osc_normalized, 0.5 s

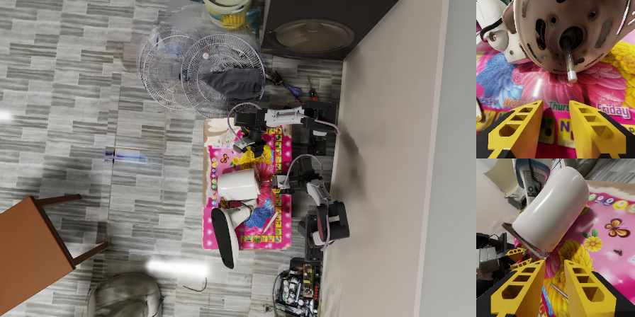R 305 -118 86, 14 83 -54, 70 -47 -54, 25. L 191 5 18, 80 16 -58, 11 -99 -12, 35. Camera 357 -47 1529, 0 -4 -100, -100 -4 0

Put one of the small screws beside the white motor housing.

[0.071, -0.024, -0.017, -0.135, 0.182, -0.309, 0.44, -0.167, 0.107, 0.297, 0.001, 0.090, -0.026, -0.99]
